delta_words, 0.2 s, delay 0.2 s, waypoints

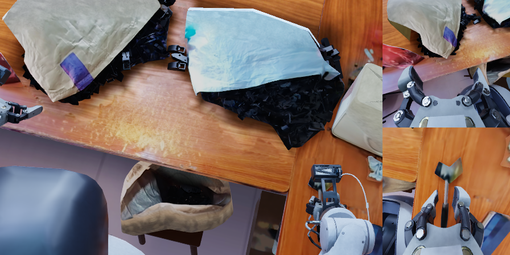R 334 1339 362, 2 83 56, 100 0 -2, 33. L -411 1156 573, 40 58 70, 87 -2 -49, 126. Camera 1364, 0 92 39, 100 0 0

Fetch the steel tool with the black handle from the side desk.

R left 1 down 5 tipaway 0 close 1
